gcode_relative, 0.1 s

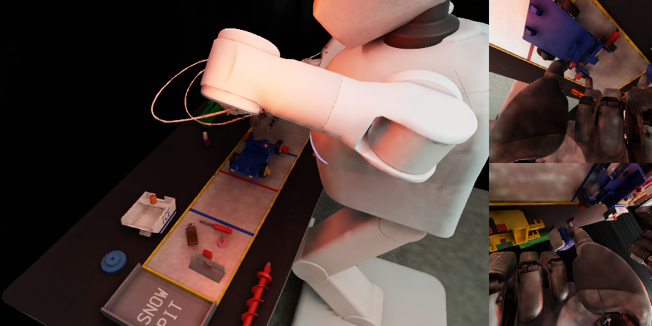R 410 -296 107, 39 47 -79, -84 54 -10, 34, tips -54 -71 198, -52 -116 199, -28 -77 96, -8 -81 90, 9 -89 81. L 348 -109 129, 24 -10 -96, -25 -97 4, 46, tips -57 65 197, -55 121 198, -29 79 95, -10 81 92, 9 87 82. Camera 94 682 765, 27 -68 -68, -93 -36 0

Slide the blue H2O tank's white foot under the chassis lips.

T1 G91 G1 X9.9 Y20.4 Z3.4 A2.6 B-0.8 C0.7 S0.0
T2 G91 G1 X0.0 Y0.0 Z0.0 A0.0 B0.0 C0.0 S48.8
